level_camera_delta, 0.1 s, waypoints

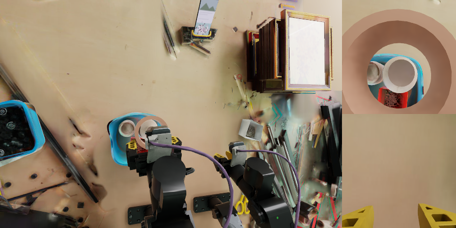R 344 569 -162, -3 92 40, 100 -1 10, 38. L 52 452 -78, -7 82 57, 100 2 9, 87. Camera 723, 23 97 0, 97 -23 0

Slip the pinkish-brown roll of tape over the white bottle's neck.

R500500500500500500499 L502492500509502499460
